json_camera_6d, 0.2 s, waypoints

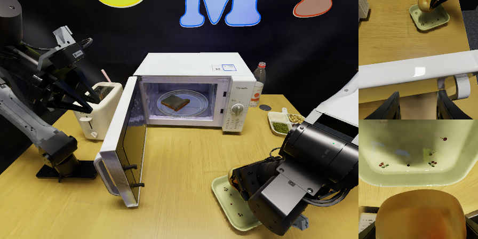R 172 151 425, -18 35 92, -94 22 -26, 66. L -195 -37 359, 75 55 37, -6 61 -79, 35. Camera 483, -2 -79 -61
{"right": {"position": [0.172, 0.151, 0.425], "rotation": [0.290, 0.913, -0.286, -0.940, 0.216, -0.264], "gripper": 0.066}, "left": {"position": [-0.195, -0.037, 0.359], "rotation": [0.656, -0.573, -0.492, -0.057, 0.612, -0.789], "gripper": 0.035}}

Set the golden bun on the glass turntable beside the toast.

{"right": {"position": [0.154, 0.137, 0.437], "rotation": [0.247, 0.930, -0.272, -0.957, 0.191, -0.219], "gripper": 0.065}, "left": {"position": [-0.195, -0.037, 0.359], "rotation": [0.656, -0.573, -0.492, -0.057, 0.612, -0.789], "gripper": 0.036}}
